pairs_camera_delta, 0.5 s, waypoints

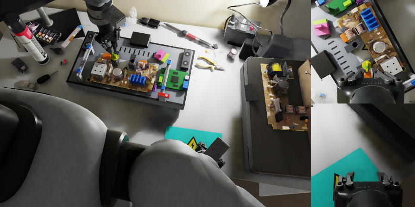R 202 174 843, 34 2 94, 72 63 -28, 60. L -161 -195 886, 0 39 92, -68 68 -29, 19. Camera 865, 0 -40 -92

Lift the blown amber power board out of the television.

R: position x=+3 y=-44 z=+12 rotation rx=-8.0 ry=-10.0 rz=-13.1 grip=-6 | L: position x=+4 y=+26 z=-22 rotation rx=-2.4 ry=-1.9 rz=-15.7 grip=+16
